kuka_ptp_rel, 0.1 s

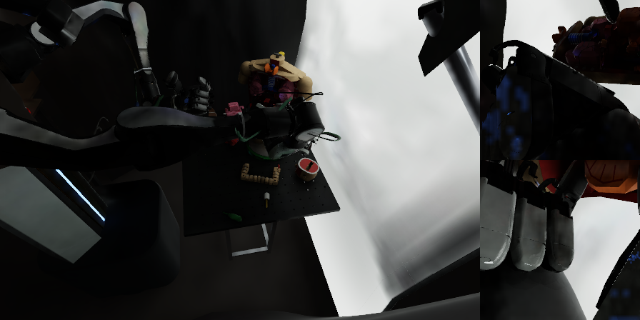R joints -4 -101 140 24 -76 21, 578 -51 180, 60 80 -2, 3 0 100, 39, tips 51 111 75, 54 47 80, 28 80 14, 41 79 -2, 54 79 -14. L joints 59 -74 51 159 89 132, 342 71 262, 13 -3 99, 94 -33 -13, 52, tips 37 -114 76, 38 -35 79, 23 -73 15, 37 -72 0, 52 -72 -12. Camera 352 -564 630, 14 64 -76, 97 -23 -2

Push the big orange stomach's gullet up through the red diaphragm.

R: PTP_REL {A1 -0.06, A2 -0.49, A3 0.99, A4 0.13, A5 -0.08, A6 -0.52}
R: GRIP(23.1)
L: GRIP(56.9)
